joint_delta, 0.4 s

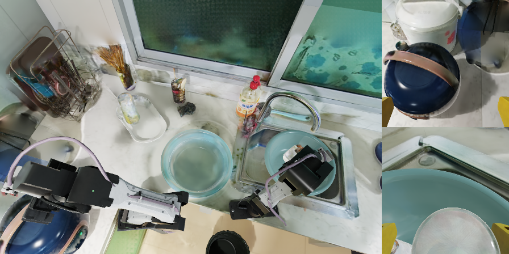R joints -56 97 17 51 13 6, 175 -551 40, 30 -83 -46, -94 -34 0, 83. L joints 77 53 94 -79 0 0, 41 420 395, 17 79 -60, 98 -21 0, 94. Camera -120 31 972, 49 -3 -87, -8 -100 -1

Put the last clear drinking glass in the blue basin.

R517355473371513508501 L500500500500500500501
